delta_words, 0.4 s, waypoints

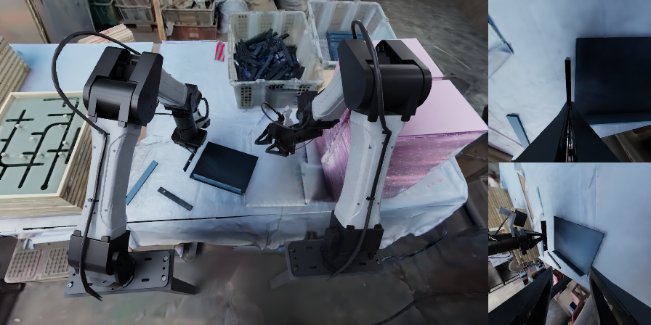R 87 640 443, -70 70 14, 69 71 -12, 53. L -151 711 466, 4 100 -4, 94 -5 -33, 4. Camera 768, 3 86 51, 100 -4 0

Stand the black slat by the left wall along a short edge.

R right 0 tipaway 0 open 1 L left 2 down 8 away 2 tipaway 2 tipleft 2 close 4
